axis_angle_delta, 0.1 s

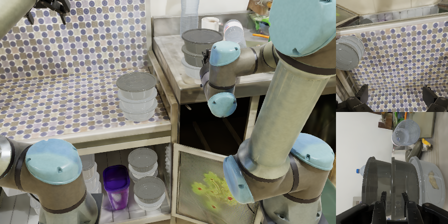R 460 -119 788, 100 0 0, 0 -1 -100, 27. L 368 369 953, 47 -1 -88, -2 100 -2, 88. Camera -562 66 1242, 83 -4 -55, -5 -100 0

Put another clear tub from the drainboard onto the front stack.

right position: 0.0 0.0 0.0; rotation: 0.06 -1.00 -0.05 0.1; gripper: 2.5
